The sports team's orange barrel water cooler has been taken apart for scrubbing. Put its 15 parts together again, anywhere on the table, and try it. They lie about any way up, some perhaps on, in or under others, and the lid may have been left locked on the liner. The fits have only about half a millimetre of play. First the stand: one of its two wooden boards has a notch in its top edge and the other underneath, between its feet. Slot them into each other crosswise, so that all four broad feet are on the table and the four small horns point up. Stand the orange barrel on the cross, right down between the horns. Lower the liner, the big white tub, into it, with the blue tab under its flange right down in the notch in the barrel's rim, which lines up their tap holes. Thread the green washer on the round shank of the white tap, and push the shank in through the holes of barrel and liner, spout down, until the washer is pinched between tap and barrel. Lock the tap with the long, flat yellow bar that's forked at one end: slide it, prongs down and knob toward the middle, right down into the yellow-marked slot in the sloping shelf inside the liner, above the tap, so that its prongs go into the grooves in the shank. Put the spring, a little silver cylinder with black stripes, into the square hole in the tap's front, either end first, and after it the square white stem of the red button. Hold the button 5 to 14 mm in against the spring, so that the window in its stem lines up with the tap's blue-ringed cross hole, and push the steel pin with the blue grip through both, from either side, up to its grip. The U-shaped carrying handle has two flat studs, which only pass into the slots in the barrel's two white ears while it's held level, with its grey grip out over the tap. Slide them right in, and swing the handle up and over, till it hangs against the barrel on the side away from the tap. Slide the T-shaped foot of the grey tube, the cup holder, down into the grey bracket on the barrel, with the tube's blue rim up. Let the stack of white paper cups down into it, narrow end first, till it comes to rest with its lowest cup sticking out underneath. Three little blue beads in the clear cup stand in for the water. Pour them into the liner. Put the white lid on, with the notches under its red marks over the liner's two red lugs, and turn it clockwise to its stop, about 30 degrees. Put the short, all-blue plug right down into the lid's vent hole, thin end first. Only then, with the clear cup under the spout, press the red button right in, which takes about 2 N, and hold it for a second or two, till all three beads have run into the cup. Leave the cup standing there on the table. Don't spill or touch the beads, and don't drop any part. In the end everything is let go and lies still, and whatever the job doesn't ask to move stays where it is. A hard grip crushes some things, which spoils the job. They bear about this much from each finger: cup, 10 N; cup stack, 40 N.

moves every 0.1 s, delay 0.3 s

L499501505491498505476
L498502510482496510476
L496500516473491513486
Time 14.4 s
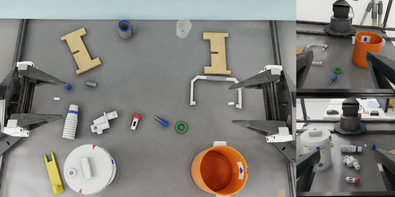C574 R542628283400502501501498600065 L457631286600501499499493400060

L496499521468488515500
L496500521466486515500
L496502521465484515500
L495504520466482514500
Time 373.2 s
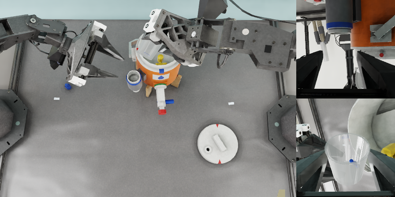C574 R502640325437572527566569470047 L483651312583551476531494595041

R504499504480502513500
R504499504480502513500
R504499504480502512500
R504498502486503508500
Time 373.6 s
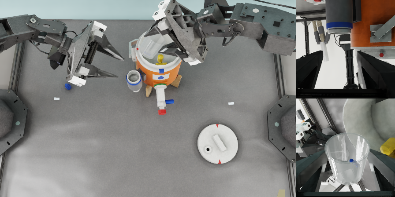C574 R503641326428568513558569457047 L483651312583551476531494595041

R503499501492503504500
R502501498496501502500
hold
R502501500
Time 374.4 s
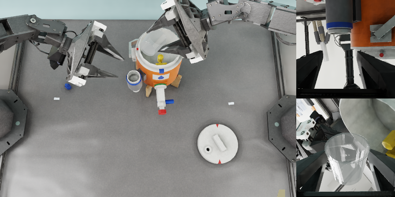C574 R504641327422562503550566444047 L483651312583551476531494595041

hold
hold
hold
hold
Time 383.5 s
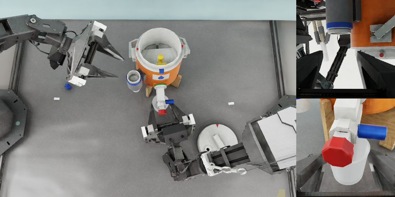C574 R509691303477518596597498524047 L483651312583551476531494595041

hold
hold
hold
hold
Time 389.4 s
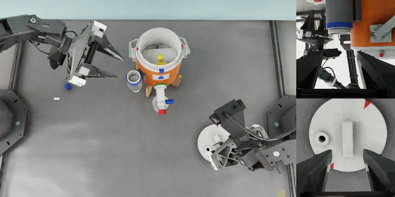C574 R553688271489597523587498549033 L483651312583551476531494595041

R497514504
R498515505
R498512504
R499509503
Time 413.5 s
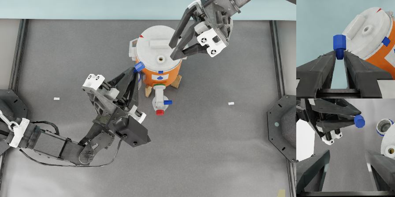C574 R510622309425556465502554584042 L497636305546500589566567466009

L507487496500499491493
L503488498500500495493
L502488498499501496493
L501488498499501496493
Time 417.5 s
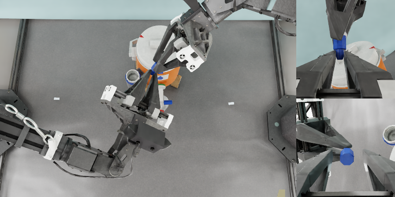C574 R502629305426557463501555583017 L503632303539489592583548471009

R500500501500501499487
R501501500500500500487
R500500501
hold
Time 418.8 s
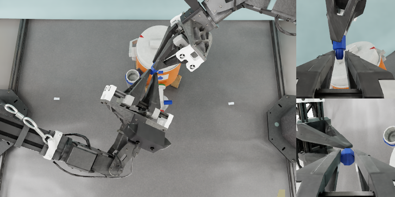C574 R502629305426556463501555583014 L503632303539490591582548470017

R501502501
hold
R501502500
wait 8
L496501491
L492502481
L490503472
L489503468
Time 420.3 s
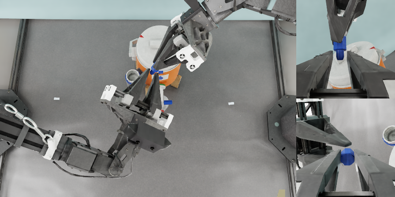C574 R502629305426557463501555583014 L502632302538490592583548471016

R501501502505498495490 L493503479
R502503506510497490490 L497503491
R500502508513495488490 L499503498
R499502507515494488490 L500503500
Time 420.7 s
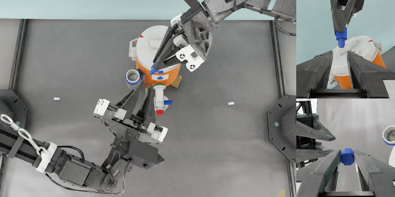C574 R503630305428559464502554584014 L499632293539490591583548470016

R499501507516494488490 L501503500
R500502507516494487490 L501502500
R500501508516494487490 L501502500
R500501508516494487490 L501502499
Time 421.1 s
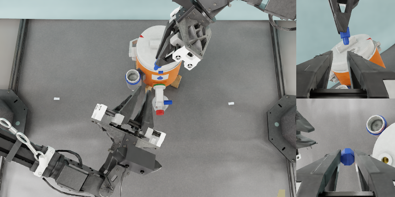C574 R504633309442577473504536593014 L499632293539490591582548470016

R500501509516495487490
R500501508516495487490
R500500509516495488490 L500502500
R500501509516495488490 L501502499
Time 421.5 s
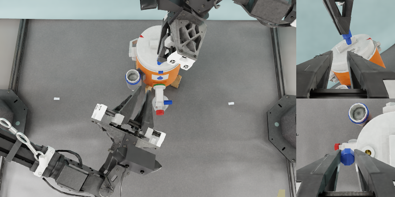C574 R505635312456588483502520598014 L499632293539490591582548470016

R499506507512496490490
R499510505509497493490 L501502499
R498506502506499497490
R497500500503500500490
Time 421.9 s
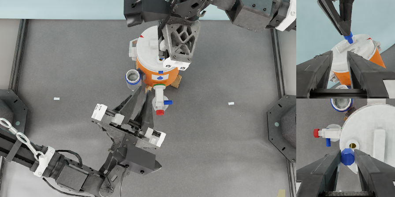C574 R506638316473596497497502600014 L499632293539490591582548470016

R497498499
R498499498
R498498498
R498498498
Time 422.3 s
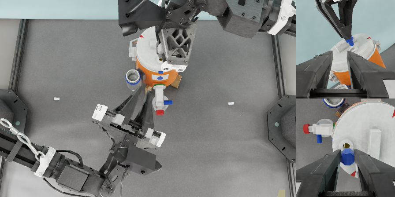C574 R506639316475597500496499600014 L499632293539490591582548470016

R499499498
hold
hold
hold
hold
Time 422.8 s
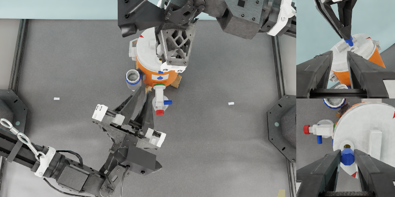C574 R506639316474597500496499600014 L499633293539490591582549470016

R499502500
R498505500499500501490
R499504500
R500503500
R501502500
R501502501
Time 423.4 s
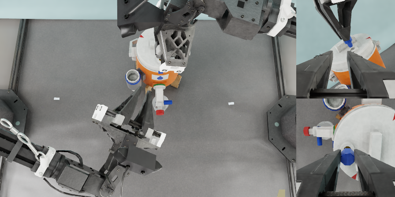C574 R505640316473596500496499600014 L499633293539490591582549470016

R501501501
hold
R501501502
hold
R501501502
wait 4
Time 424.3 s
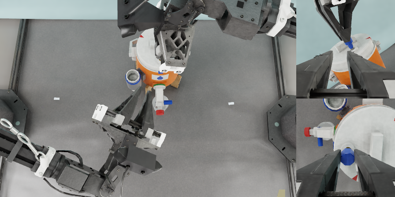C574 R505640316473596500497499600014 L499633293539490591582549470016

R500501500
R501502500
R500505500
R499506500
R499505500
R500506500
R499507500
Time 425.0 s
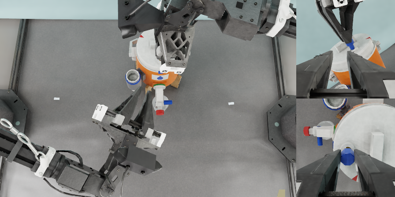C574 R505642316474596499497500600014 L499633293539490591582549470016

R499506500
R499504500
hold
R500502500
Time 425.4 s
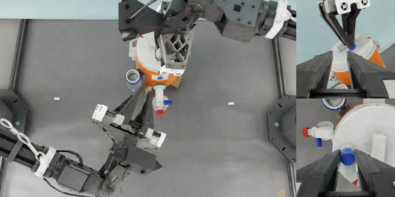C574 R505644316474596499497500600014 L499633293539490591582548470016

R500502500
hold
R500501500500500500522
R500501500500500500522
R500502500500500500517
hold
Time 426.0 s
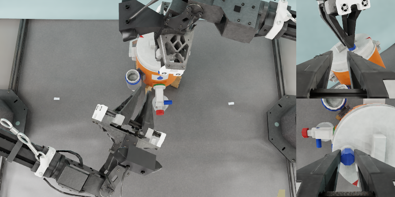C574 R505644316473596500497500600018 L499633293539490591582548470016

hold
hold
hold
hold
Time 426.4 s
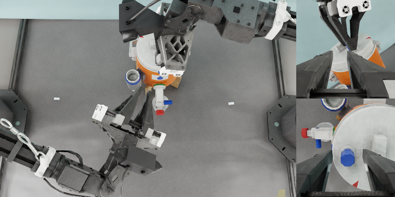C574 R505645316473596500497500600035 L499633293539490591582548470016

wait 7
R503491500 L503514495499499501484
R505482501 L506528492499497501484
R507471502 L510543487498496502495
R509462504 L512551483498495502500
R509466517 L513555480498495502500
R508474529501501502500 L512557480498494502500
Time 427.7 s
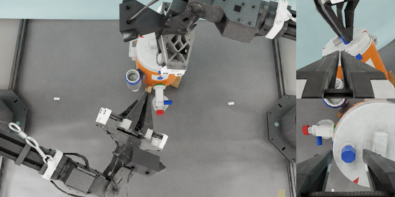C574 R507642316475597499496500600035 L501641292536491593582549472000

R504488529 L512556480498494502500
R500503522 L512556481498494502500
R497504509 L512552481498495502500
R497501502 L511548483498495501500
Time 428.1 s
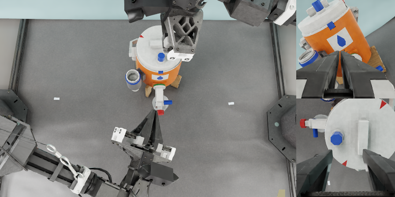C574 R510635324474597500497500600035 L506664285529495595582552478000

R499498500 L506531497498496500500
R499498501 L502515511
R499498501 L501503512
R499498500 L500500510
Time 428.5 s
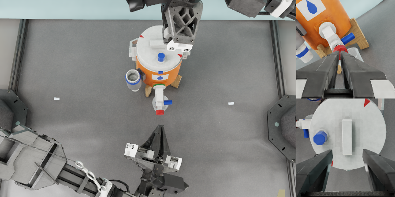C574 R509636326474597500497500600035 L510678281525497597582553481000

R499497500 L499499505
R499497500 L499499502
R500498500 L499498501
L499498502
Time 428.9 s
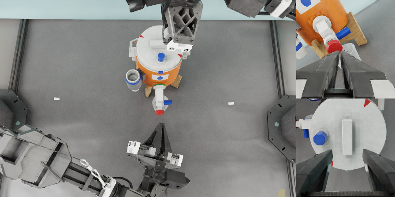C574 R509636326474597500497500600035 L510680283524498597583553481000

L499498501
L500498500
L500498500
L500498500
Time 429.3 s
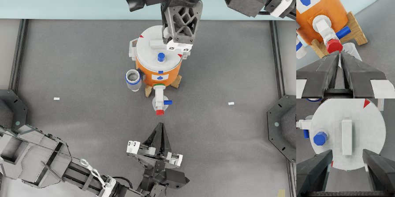C574 R509636326474597500497500600035 L510680284524497597583553481000

L500498500
L500498501
L500498500
R498508500 L500498503
R496515500 L500497504
R496520499 L500497506
R497520498 L500496505
R498517497 L501496503
R498515497 L501496502
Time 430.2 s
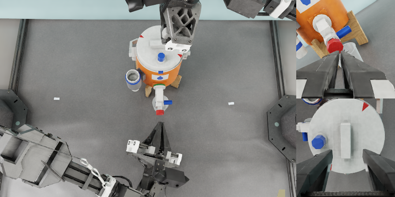C574 R508638326472596501498499600035 L510680285524497597583553481000

R498515497 L501497503
R497515497 L500496504
R497515497 L500496504500500500500
R498516496 L501497504
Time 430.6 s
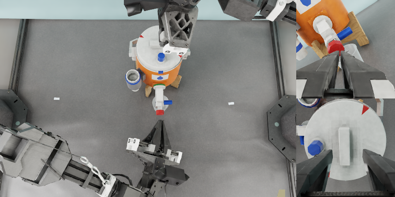C574 R507641326472596501498499600035 L510680286524497597583553481000

R498514495 L501497504
R499511495 L501497502
R500508495 L500497500
R500508495 L500497500
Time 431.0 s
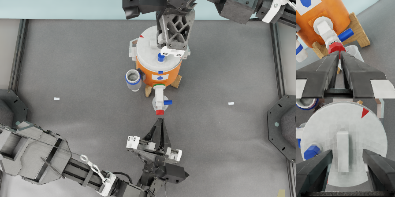C574 R506644327472596501498499600035 L510680287524497597582554482000

R500508496 L500497500
R500508495 L500497499
R500505497 L500498499
R500504498
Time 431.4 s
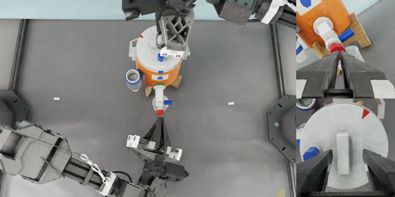C574 R506645326472596500498499600035 L510679287524497597582553482000

hold
hold
hold
hold
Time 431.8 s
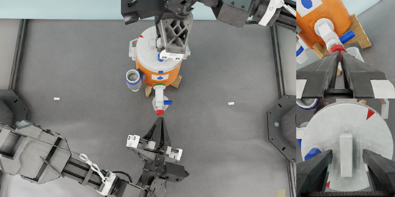C574 R506646326473596500497499600035 L510679287524497597583553481000

R500500500501500500475
R500499500501500500475
R500499500501500500486
hold
hold
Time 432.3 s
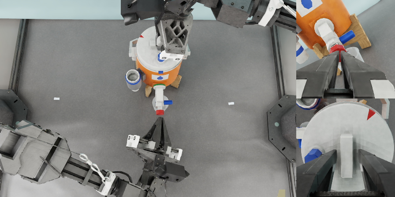C574 R506646325474596500497499600014 L510679287524497597583553481000

hold
R501499500500500500506 L501500504
L500500507
L500500506
L500500508
L500501509
L500501508
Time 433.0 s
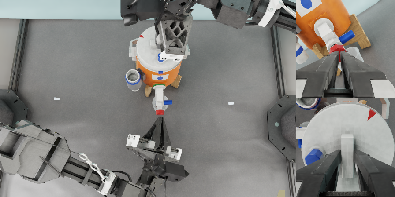C574 R506646325474596500497499600014 L510679288524497597582553481000

L500501509
L500501512
L500500511
L499501510
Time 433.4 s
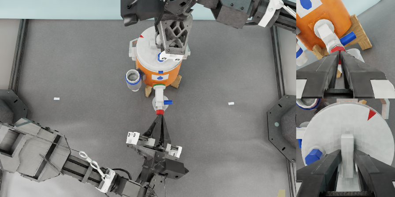C574 R506646325474596500497499600014 L510679289525497597582553480000

L500501508
L500500506
L499501507
L500500507
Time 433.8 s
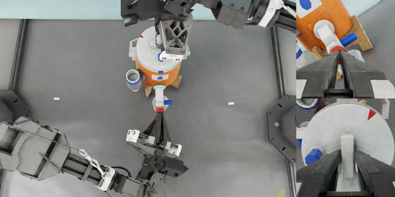C574 R506646325474596500497499600014 L510679290525497597582553480000

L500501506
L500501504
L500501502
L499502503
L499501502
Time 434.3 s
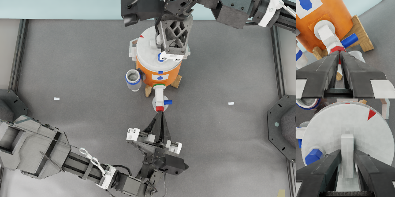C574 R506646325474596500497499600014 L510679292524497597583553481000

L500501502
hold
hold
L499501502
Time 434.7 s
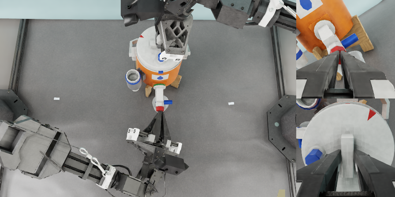C574 R506646325474596500497499600014 L510679292524497597583553481000

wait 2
R500500500500500500514 L500501495
R500500500500500500512 L501501489
R499500500500500500507 L501502480
L501503474
L501505471
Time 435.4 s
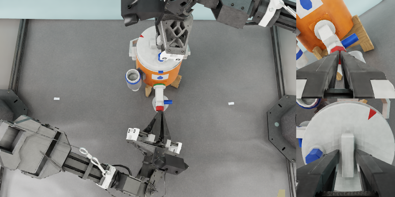C574 R506646325474597500497499600025 L510678292523497597583552482000

L501506476501503501500
L501506478501503501500
L501506477501503502500
L501505475501503502500
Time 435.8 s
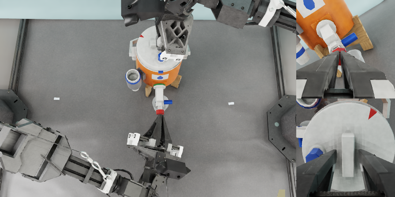C574 R506646325474597500497499600025 L510678288522497598584552483000

L501505473501503501500
L500506474500503501500
L500505475500504501500
L500505477500504501500
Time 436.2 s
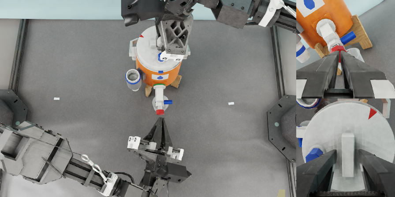C574 R506646325474597500497499600025 L510678286521497598584552484000

L500506479501503502500
L501505482500503501500
L500506483500503501500
L500505484500503501500
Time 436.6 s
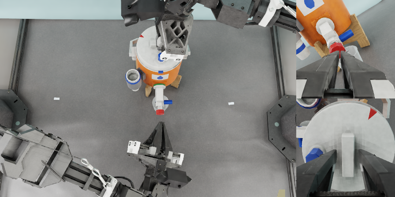C574 R506646325474597500497499600025 L510678283521497598584552484000

L501505484501504501500
L501505484501504501500
L500504486501503501500
L500502492
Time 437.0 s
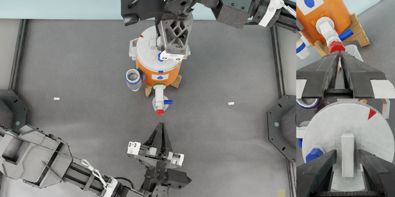C574 R506646325474597500497499600025 L510679283521497598584552483000

L500500497
hold
hold
hold
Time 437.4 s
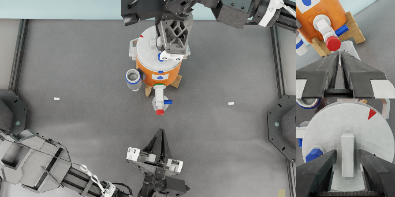C574 R506646325474597500497499600025 L510679279524496597583553481000

hold
R503490500 L485492497500500500540
R506479500 L470485492500500500540
R512467499 L462477488499500499529
R518459498 L462473486499500499510
R528455494 L475481492
R535456491 L487488497
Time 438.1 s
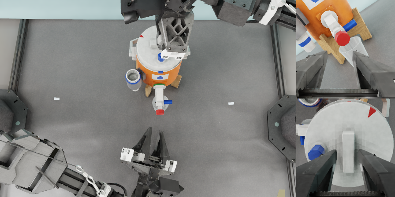C574 R507642325476597499496500600025 L503677278524496597582555482038

R535462492 L495493501
R532471493 L497494502
R520486497 L497494502
R512496500 L498494501
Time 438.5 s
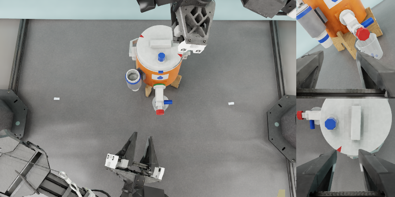C574 R517626321473596500496498600025 L497674275524496597582555482040

R507501502 L498496502
R506502501 L499498502
R505501502
R505501502
